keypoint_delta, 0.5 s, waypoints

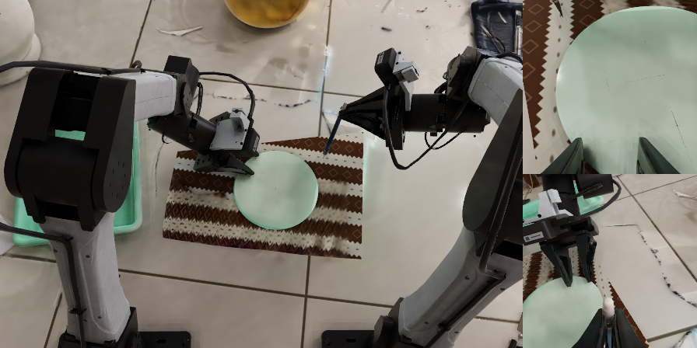R 148 581 356, -91 36 22, 31 21 93, 7. L -13 698 323, 76 63 -16, -23 4 -97, 34. Camera 718, 1 92 39, 100 -1 0

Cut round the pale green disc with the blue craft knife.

R495508476493457520488448508 L496519493485510488488517497
